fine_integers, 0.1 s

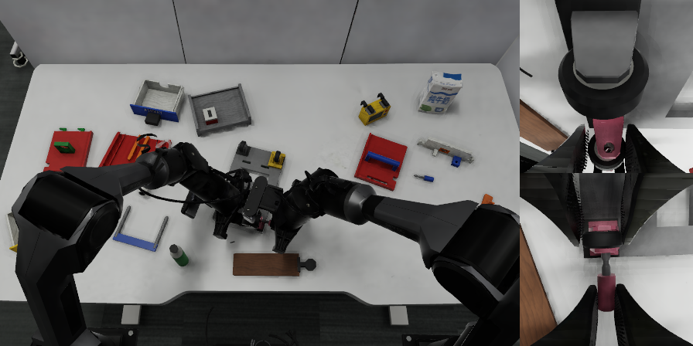R 248 -15 43, 8 25 -96, 96 -28 0, 11. L 262 38 36, -17 -57 -80, 96 -28 0, 24. Camera -14 16 840, 43 1 -90, 2 -100 0
24829,-1489,4347,-23745,-17783,-3191,1089,26161,3763,3637,21388,16027,-7094,2439

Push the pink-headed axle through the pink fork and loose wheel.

24835,-1194,4429,-23734,-17703,-3181,0,26171,3773,3638,21378,16013,-7079,0
